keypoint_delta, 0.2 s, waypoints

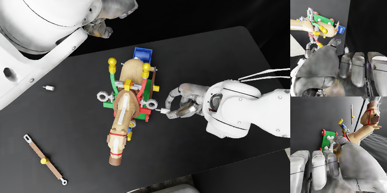R 68 558 151, -57 76 -32, -16 -49 -86, 12, tips -37 -90 190, -35 -108 191, -18 -80 94, 2 -81 88, 23 -81 82. L -69 341 299, -20 90 38, 60 -19 78, 32, tips -41 80 195, -40 120 196, -17 77 97, 3 78 91, 24 78 85. Camera 727, 0 94 34, 100 0 0

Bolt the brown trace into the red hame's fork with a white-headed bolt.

R500499500497494490501506510l500500500 L500500500503500504497501497t500500500i500500500l500500500
